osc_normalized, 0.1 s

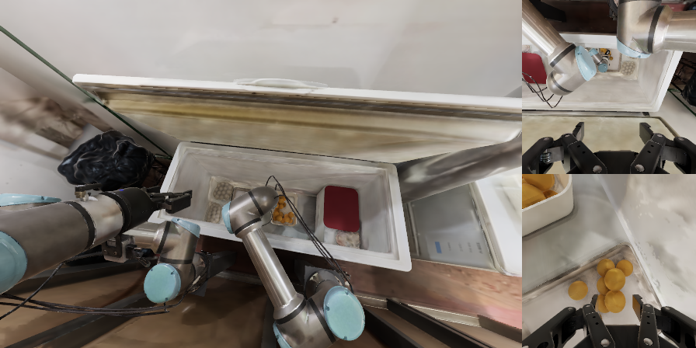R 340 170 121, -15 7 -99, -84 51 17, 58. L 263 201 1045, 49 -2 -87, 4 100 0, 87. Camera 172 -72 1448, 36 11 -92, 11 -99 -8

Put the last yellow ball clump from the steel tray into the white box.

[-0.013, 0.006, -0.075, 0.000, 0.000, 0.000, -0.31, 0.000, 0.000, 0.000, 0.000, 0.000, 0.000, -1.00]
